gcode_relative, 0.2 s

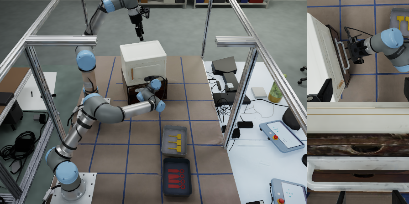R 461 410 158, -17 61 -77, 96 27 0, 59. L 426 336 692, 26 0 -97, -1 -100 0, 87. Camera 496 -1158 1490, 0 74 -68, 100 0 0

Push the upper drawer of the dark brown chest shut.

T1 G91 G1 X5.9 Y-17.1 Z11.7 A0.0 B0.0 C0.0 S58.4
T2 G91 G1 X0.0 Y0.0 Z0.0 A0.0 B0.0 C0.0 S87.8
